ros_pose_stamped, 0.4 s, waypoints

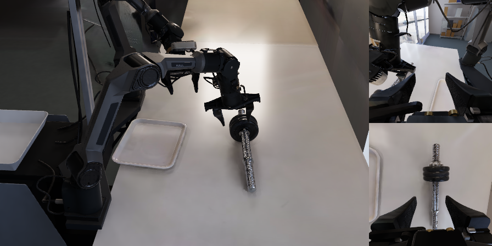R 383 13 126, 19 23 -95, 98 6 21, 69. L 224 30 215, 24 -89 -39, -96 -27 1, 69. Camera 327 -1155 841, -7 84 -53, 100 8 0
right_pose: {position: {x: 0.3827, y: 0.0129, z: 0.1262}, orientation: {x: -0.669, y: -0.728, z: -0.152, w: 0.010}}
right_gripper: {position: 0.0691}
left_pose: {position: {x: 0.2239, y: 0.0299, z: 0.2153}, orientation: {x: 0.667, y: -0.502, z: 0.436, w: 0.336}}
left_gripper: {position: 0.0694}

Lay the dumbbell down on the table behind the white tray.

right_pose: {position: {x: 0.3835, y: 0.0118, z: 0.1282}, orientation: {x: -0.670, y: -0.726, z: -0.153, w: 0.009}}
right_gripper: {position: 0.0695}
left_pose: {position: {x: 0.2237, y: 0.0300, z: 0.2151}, orientation: {x: 0.667, y: -0.503, z: 0.435, w: 0.336}}
left_gripper: {position: 0.0699}
